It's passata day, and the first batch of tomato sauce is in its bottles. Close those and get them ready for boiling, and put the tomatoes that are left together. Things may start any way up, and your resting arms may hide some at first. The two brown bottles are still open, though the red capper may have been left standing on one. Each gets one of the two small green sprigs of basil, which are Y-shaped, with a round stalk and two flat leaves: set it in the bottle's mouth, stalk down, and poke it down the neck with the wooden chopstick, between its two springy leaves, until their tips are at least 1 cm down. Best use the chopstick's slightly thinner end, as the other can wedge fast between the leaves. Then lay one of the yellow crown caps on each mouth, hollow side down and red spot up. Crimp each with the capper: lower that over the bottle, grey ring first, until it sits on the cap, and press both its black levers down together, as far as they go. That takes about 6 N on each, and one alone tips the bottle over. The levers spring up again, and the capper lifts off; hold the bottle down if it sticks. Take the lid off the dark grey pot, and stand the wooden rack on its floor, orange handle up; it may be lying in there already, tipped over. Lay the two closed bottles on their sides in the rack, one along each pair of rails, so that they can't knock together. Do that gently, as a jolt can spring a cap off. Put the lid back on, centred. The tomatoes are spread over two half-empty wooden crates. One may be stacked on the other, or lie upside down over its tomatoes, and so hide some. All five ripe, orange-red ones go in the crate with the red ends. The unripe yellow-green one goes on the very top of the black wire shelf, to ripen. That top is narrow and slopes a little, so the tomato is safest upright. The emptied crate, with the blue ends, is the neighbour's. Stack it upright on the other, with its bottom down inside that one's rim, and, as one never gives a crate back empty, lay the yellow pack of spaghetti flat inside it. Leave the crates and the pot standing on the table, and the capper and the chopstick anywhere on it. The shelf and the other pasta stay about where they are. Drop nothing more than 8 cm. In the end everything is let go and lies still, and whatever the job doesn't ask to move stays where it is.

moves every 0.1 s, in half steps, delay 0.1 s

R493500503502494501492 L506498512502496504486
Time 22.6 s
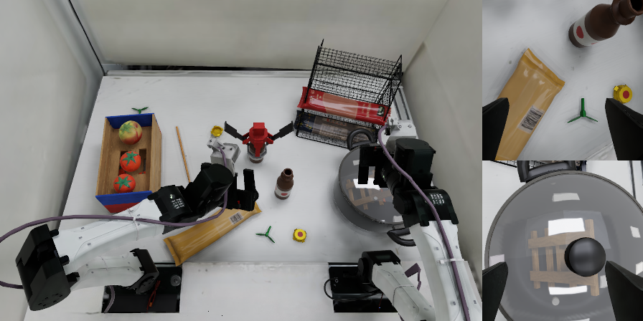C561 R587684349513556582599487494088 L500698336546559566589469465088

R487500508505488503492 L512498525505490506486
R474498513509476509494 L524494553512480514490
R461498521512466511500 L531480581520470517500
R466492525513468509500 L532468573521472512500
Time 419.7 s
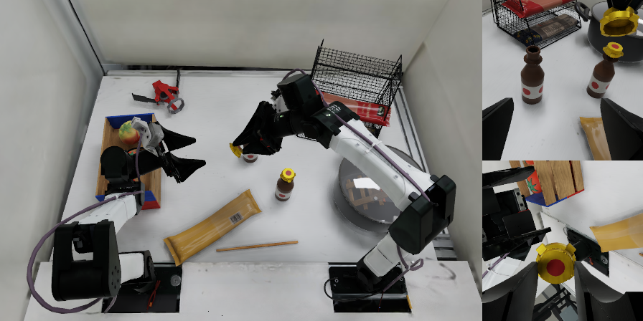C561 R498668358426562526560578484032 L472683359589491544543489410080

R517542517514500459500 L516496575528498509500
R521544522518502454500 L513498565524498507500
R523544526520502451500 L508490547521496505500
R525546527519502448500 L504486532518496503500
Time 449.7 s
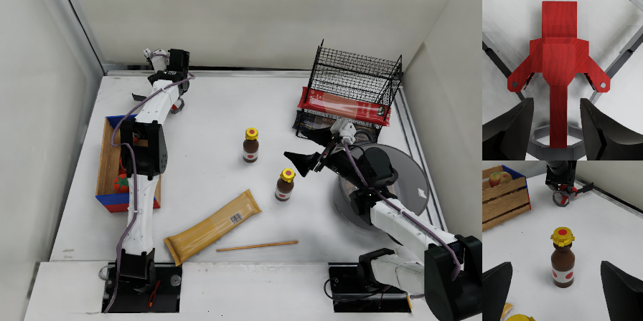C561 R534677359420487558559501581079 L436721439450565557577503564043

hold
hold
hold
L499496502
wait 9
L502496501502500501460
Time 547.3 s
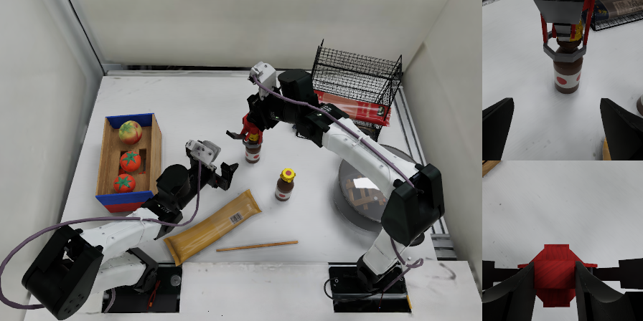C561 R505677383432545557565502576032 L488696361556508582582503443079

R500506500
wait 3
R502500501
R502496501
R502492501
R501490498
R503486500
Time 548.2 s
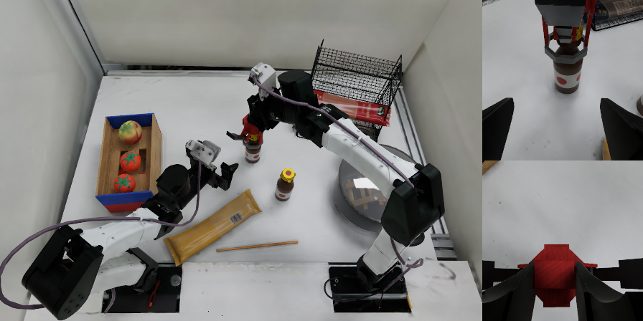C561 R505678383432546557565502576032 L488696361556508582582503443079

R503480502501502498490
R503476502
R500470503
R501464506
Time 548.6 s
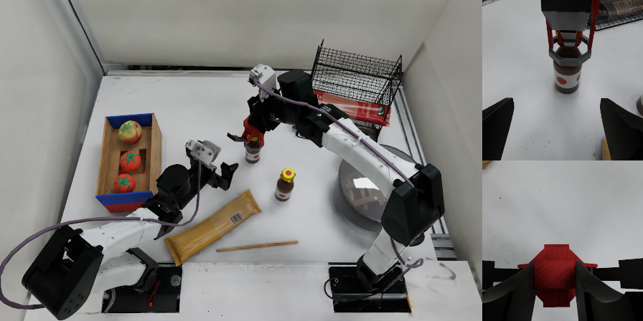C561 R506679382433548556565503576032 L488696361556508582582503443079

R503462507506502502490
R503462507506502502490
R503462507
R501460506
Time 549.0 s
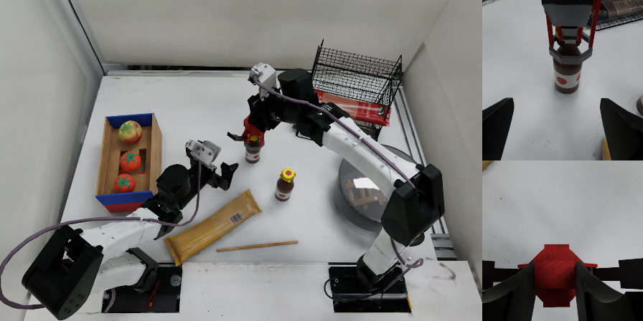C561 R506678382433548556565503576032 L488696361556508582582503443079

R501456506506500502490
R501462506
R501468506
R499472504
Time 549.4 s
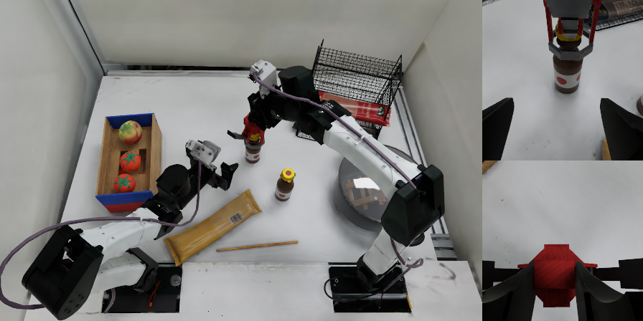C561 R506676382432548556565502576032 L488696361556508582582503443079

R499474504
R499472504
R499472504
R499472504506502502490
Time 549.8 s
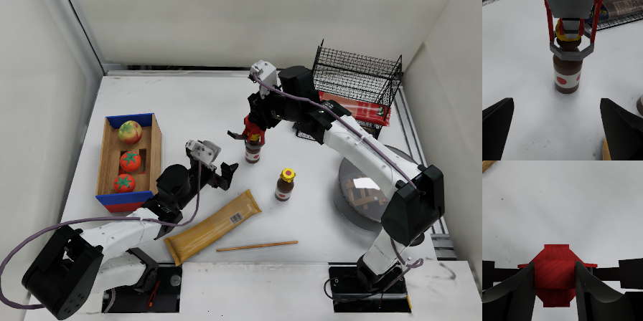C561 R506676382433548556565502576032 L488696361556508582582503443079

R498472506506502502490
R500472507506502502490
R501472508506502502490
R501472508506502502490
R500472507506502502490
R500472507506502502490
R500472507506502502490
R500472507506502502490
R500472507506502502490
R501474506
R502484504
R503494502
